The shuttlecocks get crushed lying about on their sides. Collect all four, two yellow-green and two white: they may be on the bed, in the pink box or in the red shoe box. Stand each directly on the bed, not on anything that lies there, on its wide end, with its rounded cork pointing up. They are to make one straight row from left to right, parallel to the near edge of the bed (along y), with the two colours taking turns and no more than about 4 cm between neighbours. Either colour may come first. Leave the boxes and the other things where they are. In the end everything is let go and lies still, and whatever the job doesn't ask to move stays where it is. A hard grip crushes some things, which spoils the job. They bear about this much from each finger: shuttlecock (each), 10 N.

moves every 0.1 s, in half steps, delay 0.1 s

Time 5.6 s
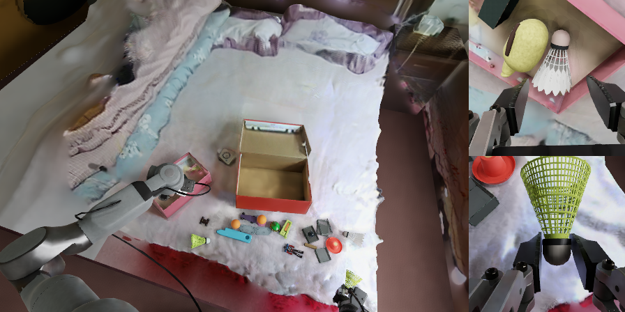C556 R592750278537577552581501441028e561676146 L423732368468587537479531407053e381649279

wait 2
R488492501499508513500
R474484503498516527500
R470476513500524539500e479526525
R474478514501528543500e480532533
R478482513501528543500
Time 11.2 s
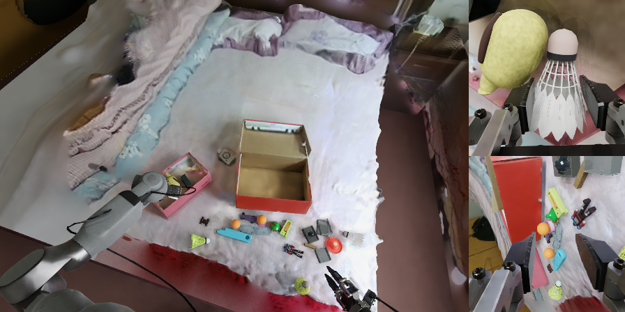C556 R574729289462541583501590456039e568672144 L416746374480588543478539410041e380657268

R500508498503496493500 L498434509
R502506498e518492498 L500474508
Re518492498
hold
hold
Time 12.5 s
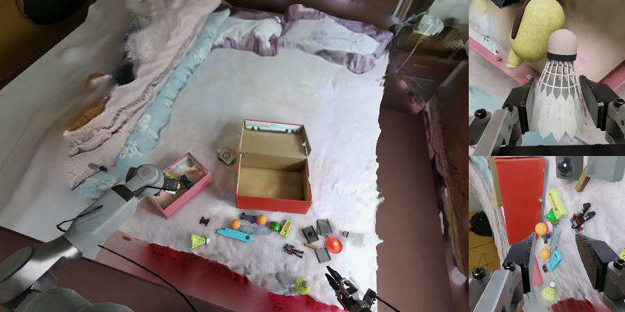C556 R575730289461540583508591460039e575670145 L416736375480588544478540411041e378652269

R515496521523480475500e575488525
R519492531534472466500e603482539
R521498530537464461500 L512484489499500494500
R521502532539460461500 L524466479497498488500e493498485
R528500537538458459500e596498586 L547454463495498478500e486492472
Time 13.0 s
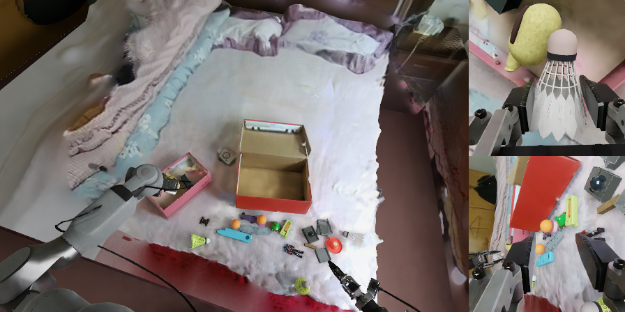C556 R577728293450528582539592492039e592668154 L418735373482589543479539410041e377652267

R531502540536456458500e590496597 L569458449493498467500
R529504539534452456500 L581462431492498461500
R532502542534452456500 L590464422493496457500
R534502544529452455500 L598472414490496455500
R534500546525450456500 L598480412490496455500
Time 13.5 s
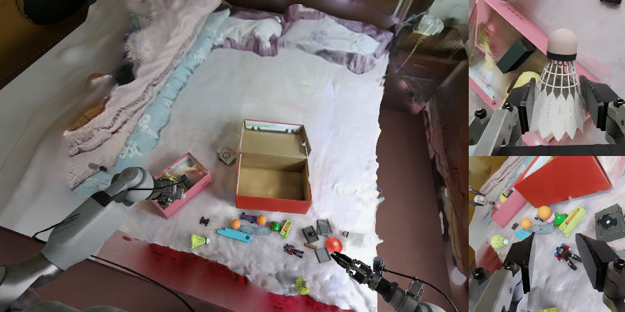C556 R581729300428528563563565543039e611669178 L439725356513593535495536407041e373651257

R534498546521448453500 L604488410490494453500e517556415
R535500550518450451500 L603494408490494451500e527564408
R533498550514450450500 L606500410490496451500
R529500549511450448500 L602506411490496453500
R525498550507452445500e528452602 L603516408488496452500
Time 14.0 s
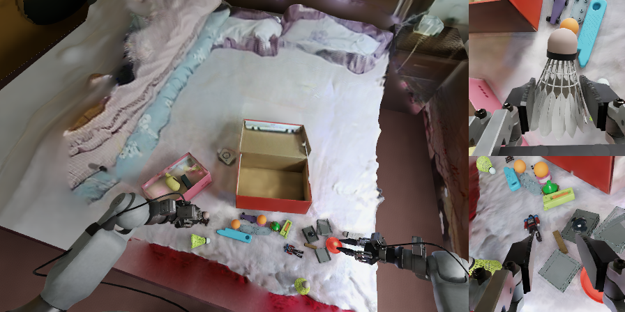C556 R589732308423555531553529580039e620665206 L466723334550582528513525404041e379663235

R525500548500454445500e525446597 L603524408488494452500
R526502544495456440500 L598538412488494452500
R522502544493458440500 L598550412486496452500
R515502544491462439500 L587570418484494452500
R516504546488468435500e492448596 L584580423484494452500
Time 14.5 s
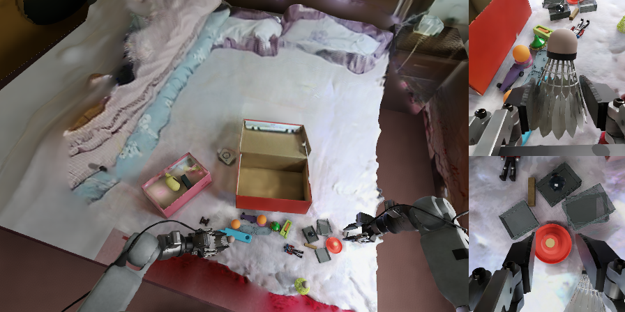C556 R598736316456590502528512595039e622655231 L492730312580554524524508403041e393675214

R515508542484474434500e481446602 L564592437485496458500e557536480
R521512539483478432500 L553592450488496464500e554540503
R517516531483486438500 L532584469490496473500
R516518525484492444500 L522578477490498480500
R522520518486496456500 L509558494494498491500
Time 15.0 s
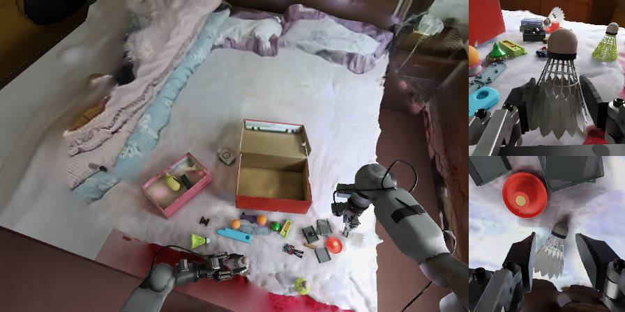C556 R603740325514598483518514597039e615646255 L506749299594527523526491404041e407684209

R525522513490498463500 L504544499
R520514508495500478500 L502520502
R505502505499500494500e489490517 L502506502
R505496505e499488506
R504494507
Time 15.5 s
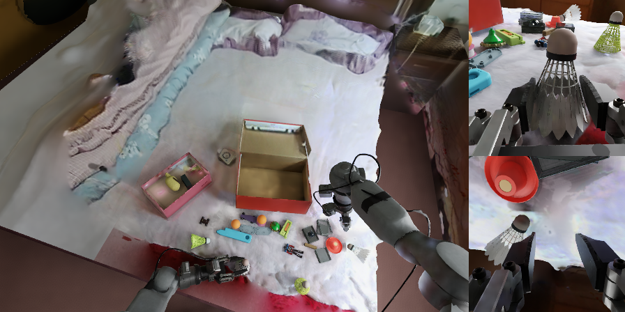C556 R605744326533592477520517597039e607643266 L507755299594525523527489404041e411687212

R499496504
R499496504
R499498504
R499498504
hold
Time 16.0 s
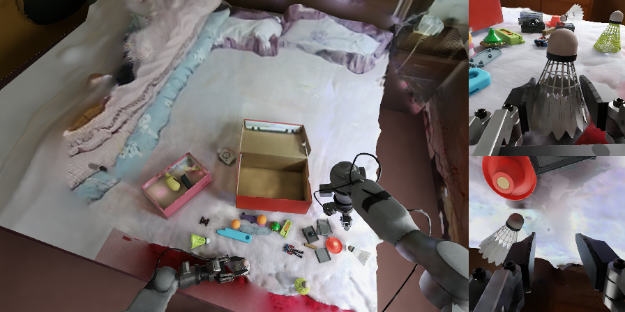C556 R606744327533592478520516597039e607642266 L507756299594525523527488404041e411687212

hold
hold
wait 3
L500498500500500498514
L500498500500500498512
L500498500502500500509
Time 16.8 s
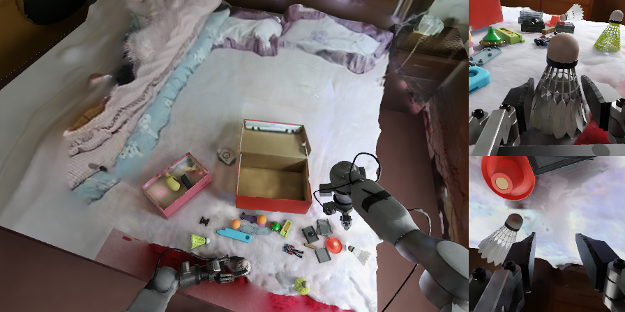C556 R606743327533592478520516597039e607641267 L507756298594525523527488404047e411687212

Re501474512
Re499468515 L485488497
R510496500 L470478494500502498500
R503502487500504500506 L454470495496516499500
R503504475499508504506 L449464499492530500500
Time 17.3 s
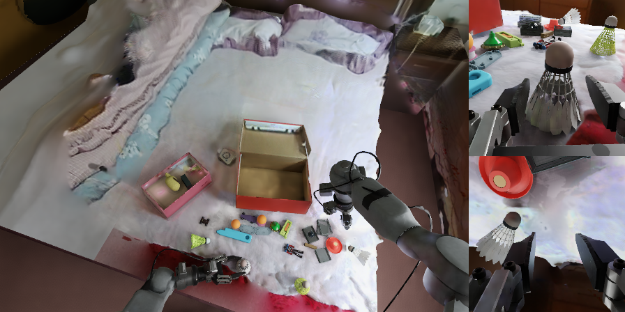C556 R606743327534592478520515597040e607638268 L504753297595523520524487404052e408686214

R510508459499512506500e529472484 L452454527492546510500
R512510452501516506500e534466476 L460452543490556519500
R524516448501516504500 L476446571493558532500e444466696
R521524444501518506500 L489452582495558544500e467452718
R517540447501520506500 L494458577500552549495
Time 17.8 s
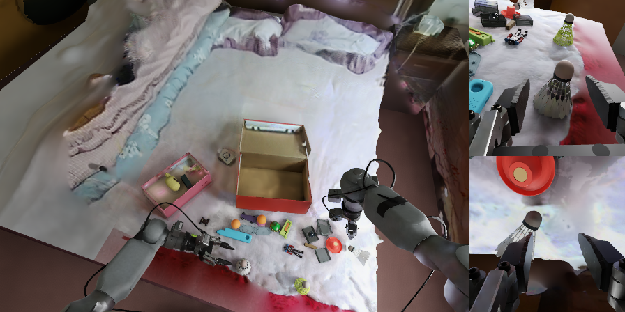C556 R609746318527593476531515594044e613636262 L495743304588540475484475405052e396680246

R511550455502520508500 L498464578502542549495
R509554463499514506495e506504491 L497470572504534548494e520428659
R514552470498510502495e500502500 L491474573508528549500
R516542478500504498494 L480482570511524553500
R509534484500502500494 L477488566511520553500e538386629
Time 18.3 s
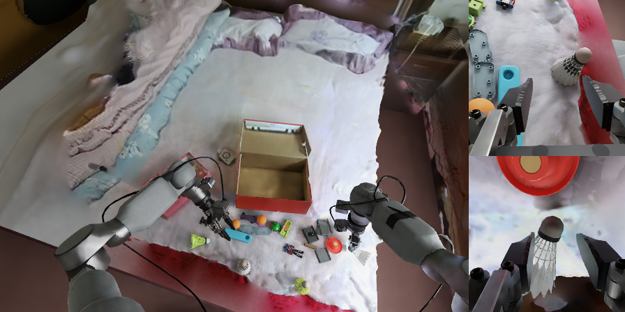C556 R612757310520595474541515590040e617640256 L493736320550572452467464413046e400664288

R503526485498502500494 L461494568516516558500
R504518491498502500494 L448502571520514563500
R499510494500502502494 L451508539518510555500e545414566
R501506496500502500494 L446516514519504549500
R501502496498502500494e499480513 L453520492514502538500
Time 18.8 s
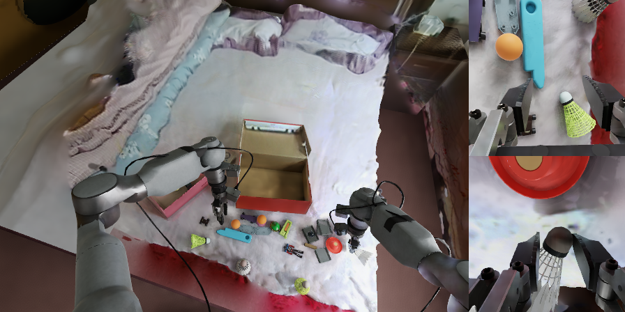C556 R613761308520594474541516590031e616642256 L483737334503592460478462410046e411639312

R499502496498502500494e499478515 L473516481510502529500
R506498499500500498494 L479512480509500523500e571334563
R505500497 L472510485513498524500e606298565
L449512492517496533500e630310552
L432514498519494539500e640346532
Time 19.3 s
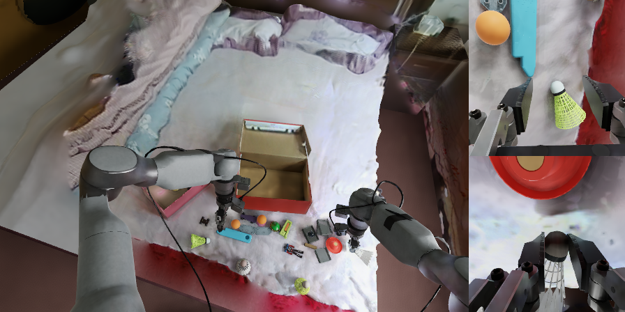C556 R613762308520594474542516589023e616640257 L481741328486593467485465407046e423619321

L434520498518496535500e626402514
L449524492514498526500
Re499488506 L471516488505500513500
Re499488506 L489504494e522492499
Le510492500
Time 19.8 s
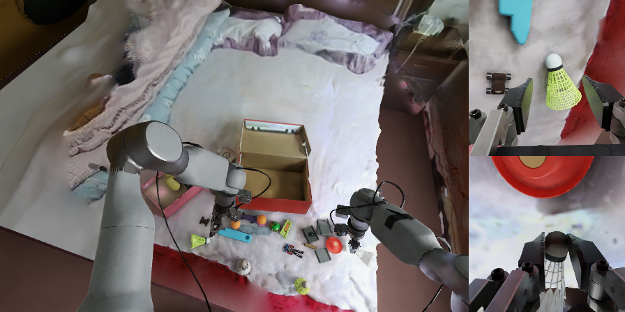C556 R613762308520594473542516589023e616639258 L471746326468592475495472404046e446600325

hold
hold
hold
hold
hold
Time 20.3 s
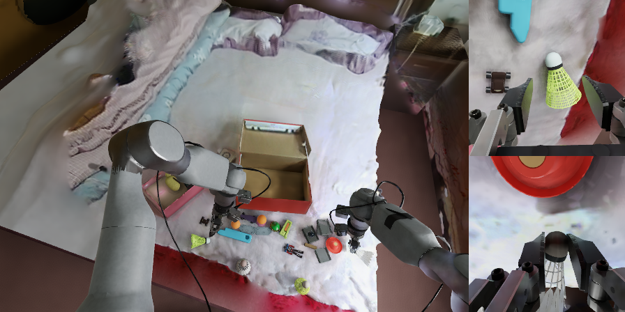C556 R613762308520594473542516589023e615639258 L471746326468591476495473404046e447599324

hold
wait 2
R500500500500500500506
R500500500500500500506
R500500500500500500505
hold
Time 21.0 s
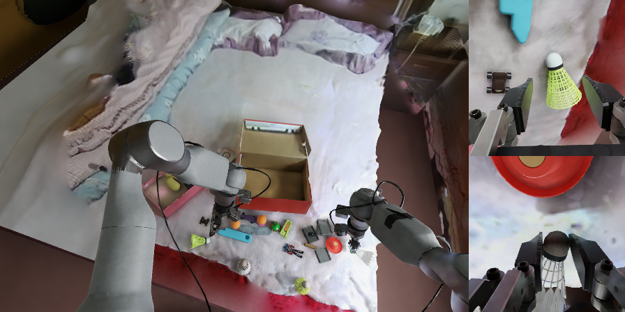C556 R613762308520594473542516589027e615638258 L471746326468592476495473404046e447599324

hold
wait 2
R500500500500500500495
R500500500500500500495
R500500500500500500494
R500500500500500500495
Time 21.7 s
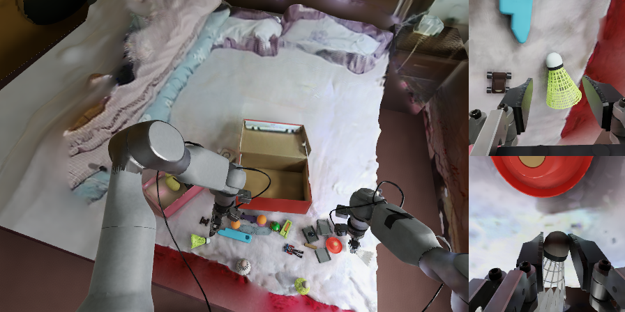C556 R613762308520594473542516589024e615638258 L471746326468592476495473404046e447599324

hold
hold
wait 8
R500484500
R500470500
R502436502
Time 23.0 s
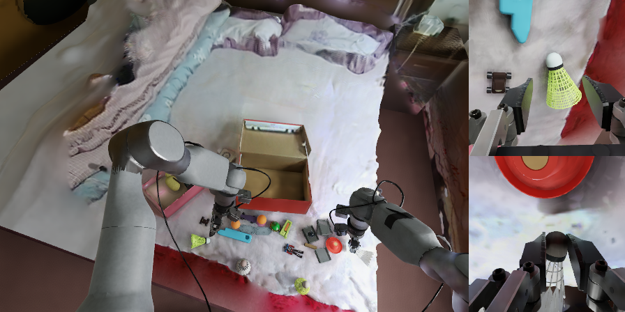C556 R612760308520594473542516589022e616637258 L471746326468592476495473404046e447599324

R504412499
R503438503
R502480502
R501502494
R503502495
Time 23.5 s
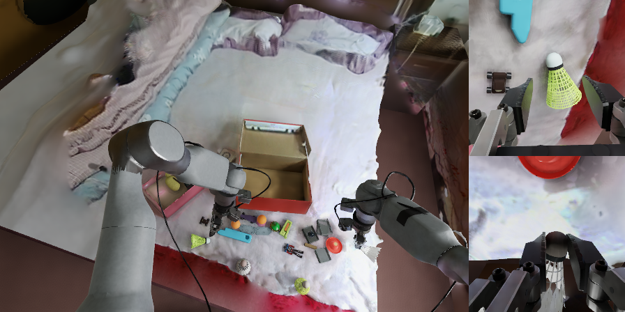C556 R613748309520594474541516590022e620630256 L471746326468592476495473404046e447599324

R503502495
R503502495
R503502495
R503500497
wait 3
R494480509509504504500
R488460519519506510500
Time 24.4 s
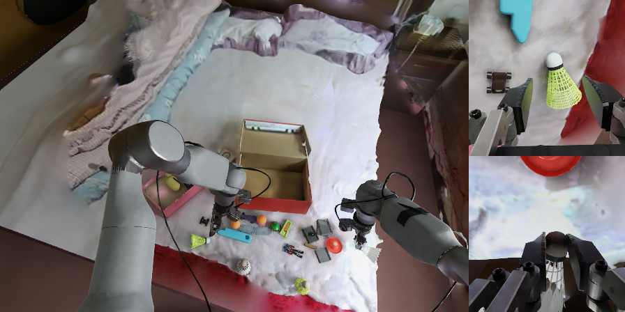C556 R613748308520595474542516589022e621630254 L471746326468592476495473404046e447599324

R470440539535510519500
R452432551546514525500
R424430545556516533500
R400436538561518536500
R392454513557516535500
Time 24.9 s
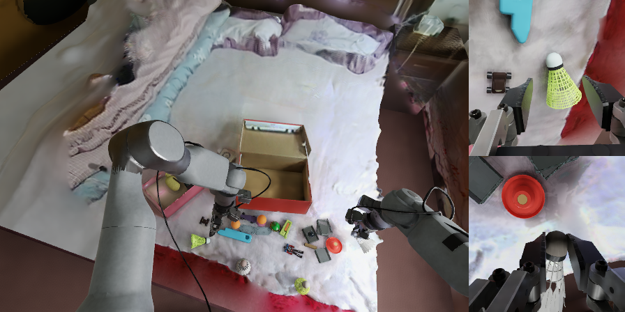C556 R603734318499599511554491584022e632627231 L471746326468592476495473404046e447599324

R390468495552514532500
R395482477549514530500
R393490468549514530500
R394500453549516530500
R392504443552516532500
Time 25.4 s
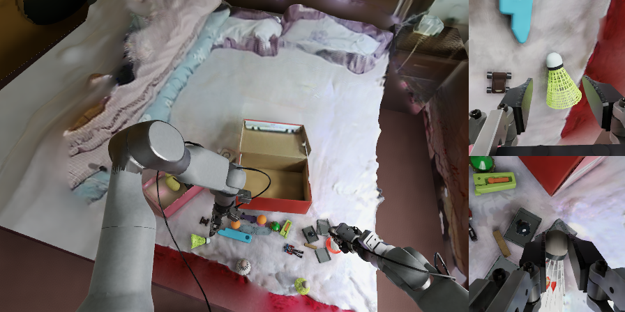C556 R579727318479577560571470564022e635632203 L471746326468592476495473404046e447599324

R396514432550516534500
R403522427546516533500
R413528429544516532500
R424530430543516530500
R436538432532514524500
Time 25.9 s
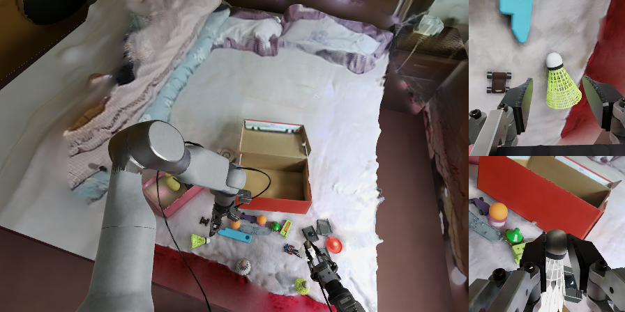C556 R554727306475531592588467535021e631643196 L471746326468592476495473404046e447599324

R441542435522510518500
R442546437512506508500e453576479
R440556431e455562473
R458556448
R472556465
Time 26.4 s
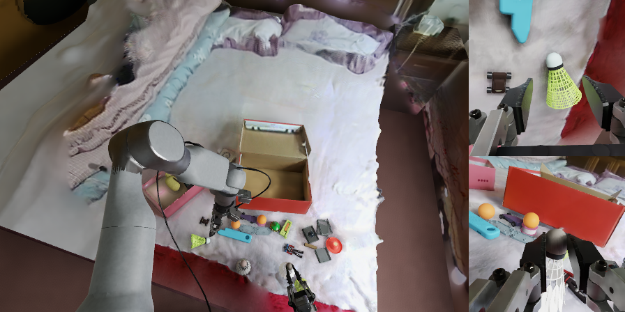C556 R538737290478514596593472525021e620664194 L471746326468592476495473404046e447599324

R488548482
R494540491
R500520500
R500506500
hold
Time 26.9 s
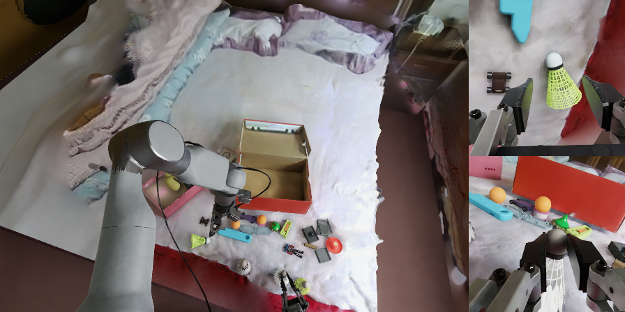C556 R536745286478515596593472525021e615670194 L471746326468592476495473404046e447599324

hold
R500500500500500502524 L492518493512494499500
R500500500500500502524 L487536486524490497500
R500500500500500500517 L475542471522488499500
L473542467522488499500e494506501
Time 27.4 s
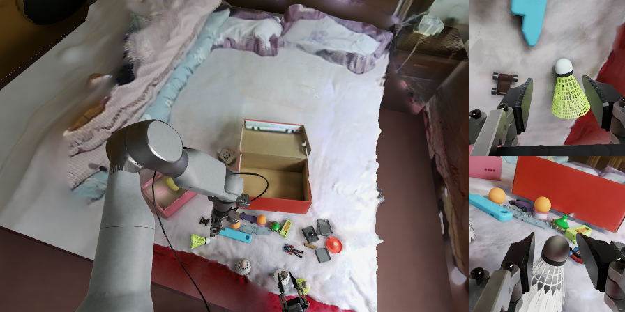C556 R536745286478514597593472525043e615670194 L470751327471595486500485401046e446599324

R502492489 L475544471524488499495e492516502
R506484478 L474544465522488499495
R512474463 L480544472510492500494
R515466456 L487542478500498500494e529524504
R519462457 L493530495500500500494e547506502
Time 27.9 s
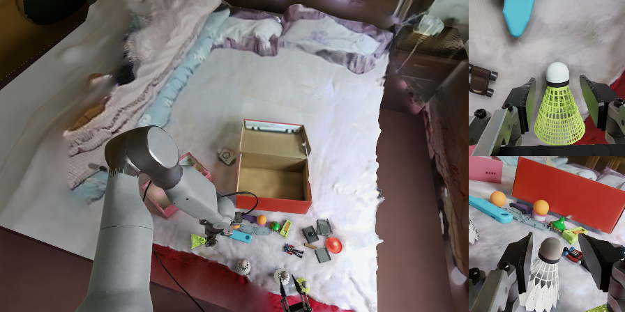C556 R537741281478514597593472525044e617666191 L465762322473596500509502400040e444604325

R522458460 L488518503500502502494
R523464473 L490510500500500502494
R521470483 L498504498500500500494e533492499
R513482493 L500502498500500500494e533490499
R503492497 L495498503500502502494
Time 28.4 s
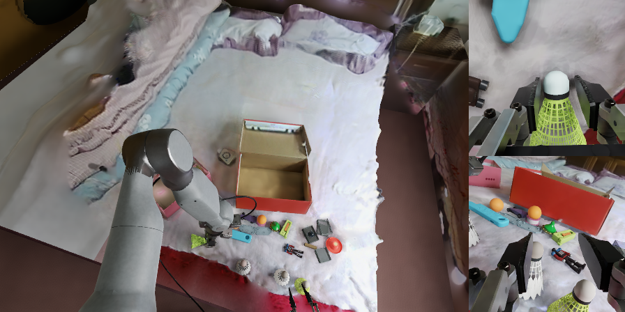C556 R543733274478515597593472525044e623658187 L465765322473596500509503400030e452604325

L496500499498500500494
L500500498500500500495
hold
hold
hold
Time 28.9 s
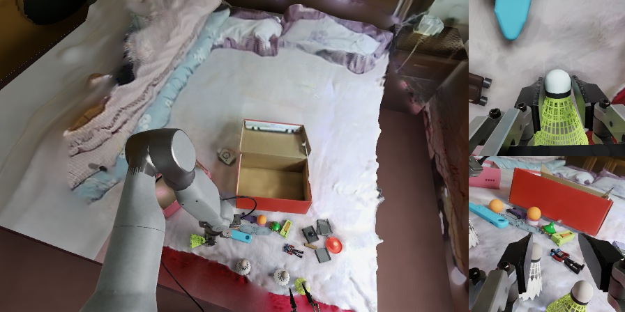C556 R543733274478514597593472525044e623657187 L464765322472596501509503400027e454604325

L500500498498500500507
L500484500
L499470504
L500436502
L498412498e500410482
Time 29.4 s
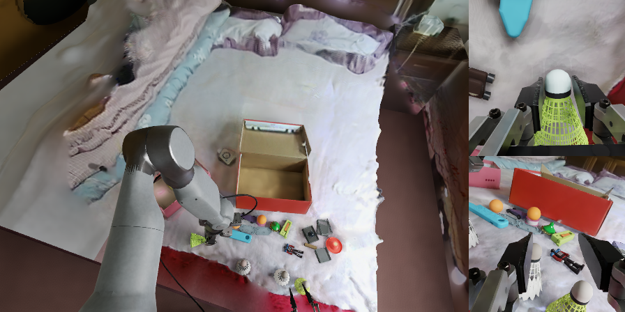C556 R543733274478514597593472525044e623657187 L464759322472596500509502400027e453599324

L500440502e505436487
L498480502
L497500495
L497500497
hold
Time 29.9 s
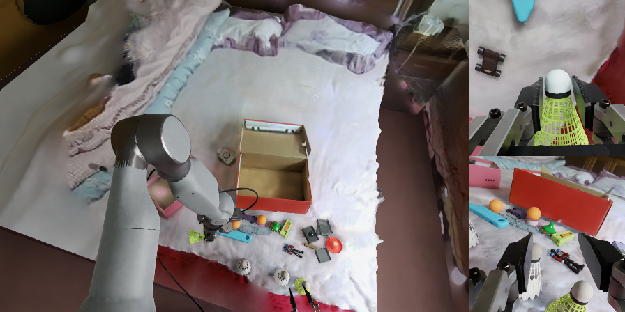C556 R543733274478514597593472525044e623657187 L464751322472596500509502400027e453590322

hold
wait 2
L512482508506496491500
L522464516510492481500
L538454527520484467500
L552452532527478455500e411458478
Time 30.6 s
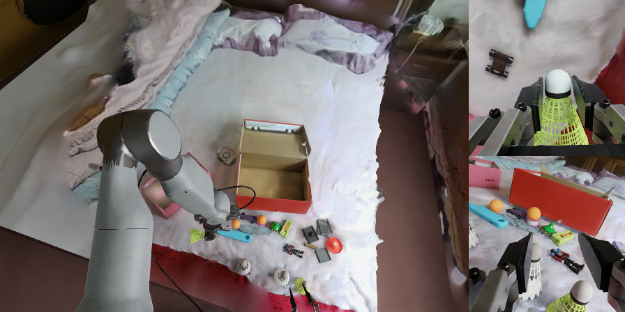C556 R543733274478514597593472525044e623657187 L468747325482598505513507401027e446587321

L567450527531474446500e393478476
L577450526535472441500
L590458507534470438500
L599466493533470436500
L593482468532472438500e452632514
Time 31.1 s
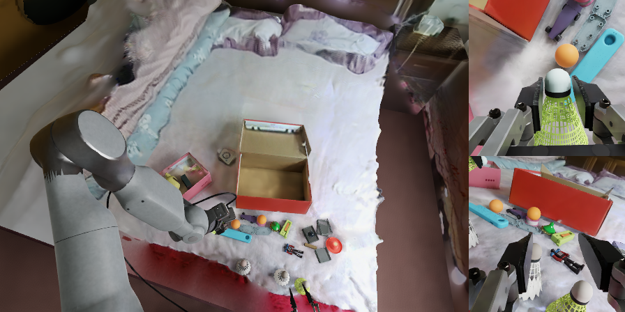C556 R543733274478514597593472525044e623657187 L489734335528588539545524414027e423590317

L586494455531474442500e484666520
L573508441524474448500
L566516437522476450500
L556520437523480454500e511706463
L546526437521480457500e494706432
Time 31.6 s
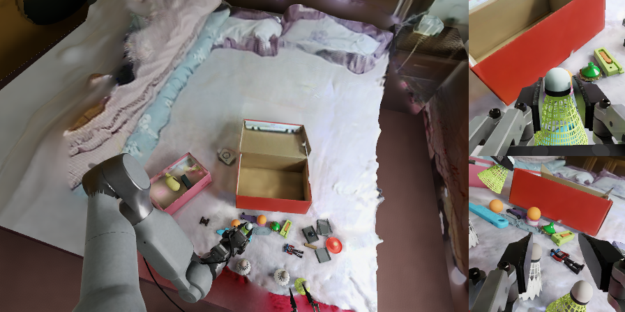C556 R543733274478514597593472525044e623657187 L511728326553549569573516433027e422630318

L528528447518476461500
L526528447517480466500
L520528449515484474500e451644357
L509536447510484481500
L511546438504488491500
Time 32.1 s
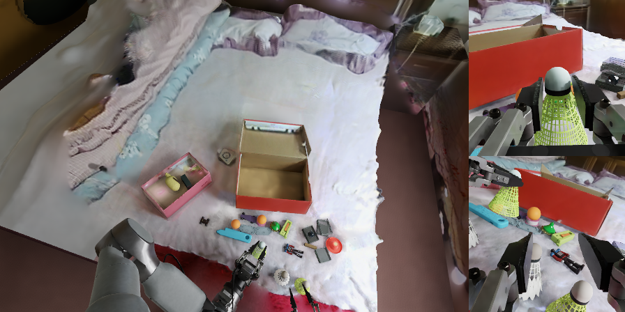C556 R543733274478514597593472525044e623657187 L521731311554518582584501445027e417672293

L519556426e507572400
L510560443e504552415
L502564463
L497552484
L499538494e489518449
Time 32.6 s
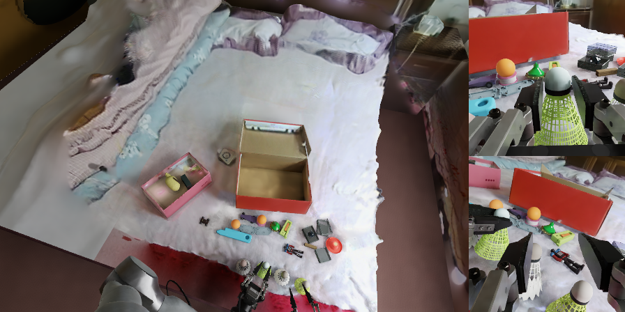C556 R543733274478514597593472525044e623657187 L524744297551516584586498448027e418687273

L497520503e481510457
L487512507
L491504506
L495502503
L495502503
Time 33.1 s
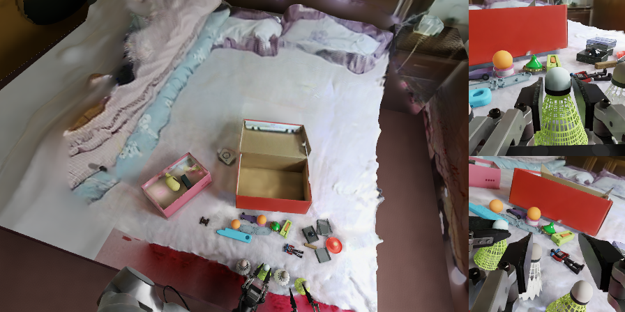C556 R543733274478514597593472525044e623657187 L525747296551516584586498449027e417689267

L497500503
hold
hold
hold
L498500500500500500518
L500500500500500500518
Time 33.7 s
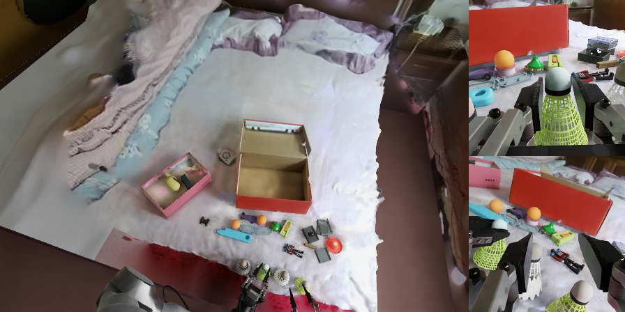C556 R543733274478514597593472525044e623657187 L524747297551516585586499449029e417689266

L500498500500500500513e481502469
Le477504458
L486496493
L488486480
L482476463e455492442
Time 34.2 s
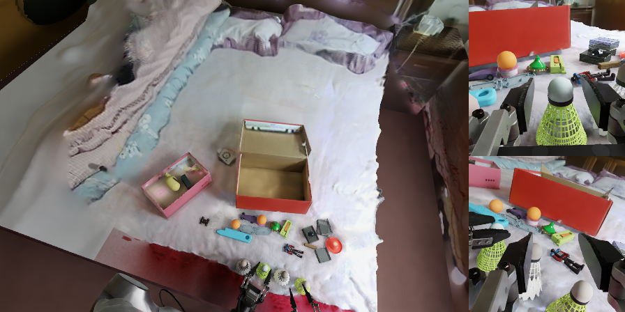C556 R543733274478514597593472525044e623657187 L523746296550516585586499449043e413689262

L476468454e443488426
L466468454
L470466457
L478470464e458482439
L485476468e459482433
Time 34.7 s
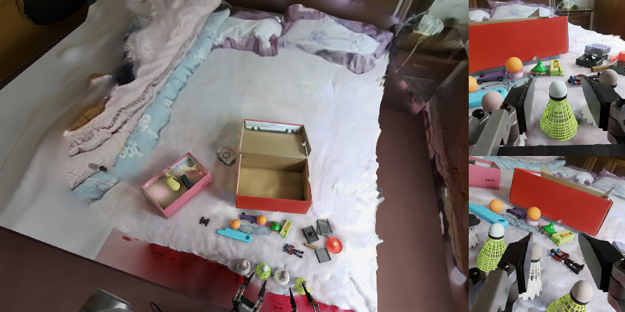C556 R543733274478514597593472525044e623657187 L517738285551516585586499449043e404687252

L485490487
L494496499
hold
hold
hold
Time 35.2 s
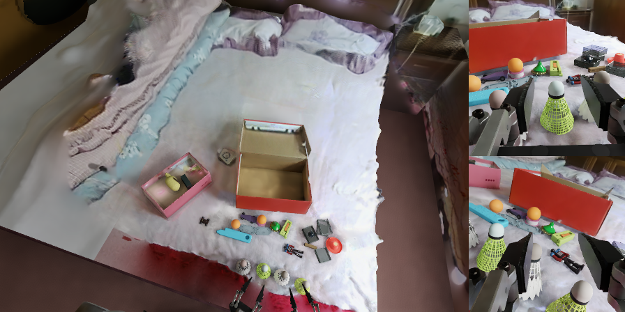C556 R543733274478514597593472525044e623657187 L515736282550516585586498449043e400685245

hold
hold
hold
hold
hold
